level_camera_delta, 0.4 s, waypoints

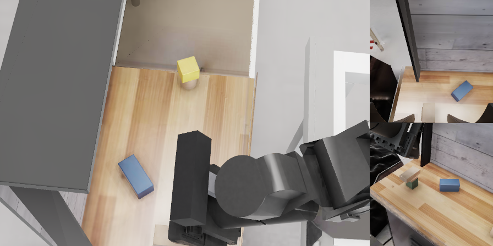R -3 697 171, -80 60 6, 8 1 100, 51. Camera 831, 0 92 40, 100 0 0

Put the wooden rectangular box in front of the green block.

R512532498501502494501
